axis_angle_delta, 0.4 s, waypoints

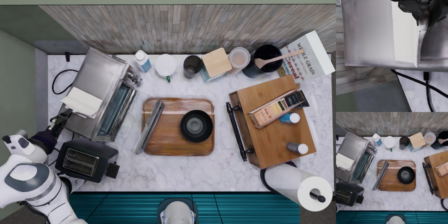R 543 461 261, 68 -17 -72, -62 39 -68, 9. Camera 516 53 1063, 3 0 -100, 0 -100 0

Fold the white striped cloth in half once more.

position: -0.4 -0.5 -1.5; rotation: -0.52 -0.60 0.61 2.9; gripper: 0.0
